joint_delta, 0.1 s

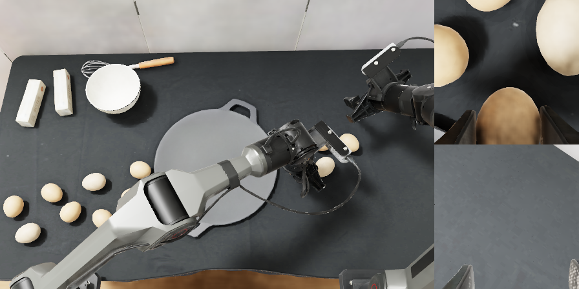R joints -14 110 -61 61 24 -107, 449 -332 87, 56 24 -79, 59 -79 18, 59. L joints -61 148 -129 3 61 -7, 287 -177 38, 14 -18 -97, -81 -59 -1, 41. Camera -2 -8 866, 38 2 -92, -1 -100 -2

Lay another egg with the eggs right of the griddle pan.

R500500500500500500501 L501504512501466499494
